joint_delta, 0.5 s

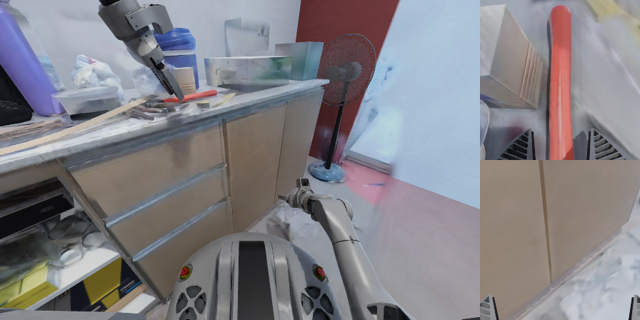R joints -68 1 0 -102 0 -54 1, 500 -225 393, 77 1 -64, 0 -100 -1, 119. L joints -86 40 137 -83 -85 64 -43, 455 252 926, 46 -18 -87, -66 -73 -20, 49. Base. Camera -123 26 1034, 84 2 -55, 1 -100 -2

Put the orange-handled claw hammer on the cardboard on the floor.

L486492534488464476523501 B500500500
